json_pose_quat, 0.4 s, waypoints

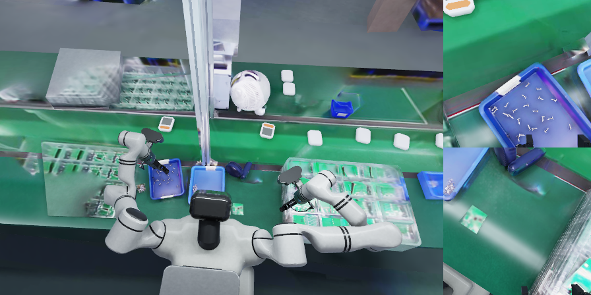R 226 -311 179, 13 9 -99, 57 -82 0, 60. L 370 276 133, 16 -14 -98, -36 -93 8, 62. Camera -197 -40 1251, 54 3 -84, 8 -100 2
{"right": {"position": [0.226, -0.311, 0.179], "rotation": [0.024, -0.951, -0.299, -0.075], "gripper": 0.060}, "left": {"position": [0.370, 0.276, 0.133], "rotation": [0.056, 0.978, -0.178, 0.090], "gripper": 0.062}}

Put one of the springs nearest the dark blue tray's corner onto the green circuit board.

{"right": {"rotation": [0.023, -0.951, -0.298, -0.074]}, "left": {"position": [0.384, 0.278, 0.141], "rotation": [0.014, 0.981, -0.173, 0.087]}}
